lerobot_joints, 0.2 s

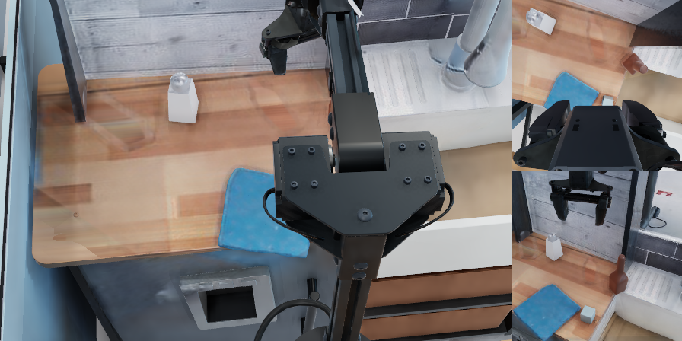R joints -1 3 11 4 74 -21, 318 0 206, 7 2 -100, 31 -95 0, 56. Camera -187 85 856, 49 -3 -87, -6 -100 0
{"j1.pos": -1.5, "j2.pos": 3.4, "j3.pos": 11.4, "j4.pos": 4.3, "j5.pos": 73.6, "j6.pos": -21.4, "grip.pos": 100}

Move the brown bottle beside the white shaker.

{"j1.pos": -8.7, "j2.pos": 8.9, "j3.pos": 13.8, "j4.pos": 7.4, "j5.pos": 60.3, "j6.pos": -22.2, "grip.pos": 100}
